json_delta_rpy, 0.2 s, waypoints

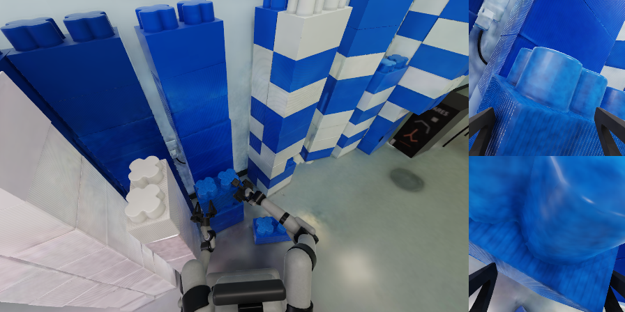R 583 -18 509, 61 42 -67, 72 -64 27, 90. L 499 200 523, 91 2 41, -18 -89 42, 90. Camera -51 25 1546, 67 -3 -75, -7 -100 -3

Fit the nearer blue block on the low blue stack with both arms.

{"right": {"position": {"x": -16.9, "y": 29.8, "z": -11.3}, "rotation": {"roll": 5.0, "pitch": -0.8, "yaw": 4.1}, "grip": 0.99}, "left": {"position": {"x": -3.2, "y": -29.9, "z": -1.0}, "rotation": {"roll": 1.5, "pitch": -0.9, "yaw": -4.2}, "grip": 0.99}}
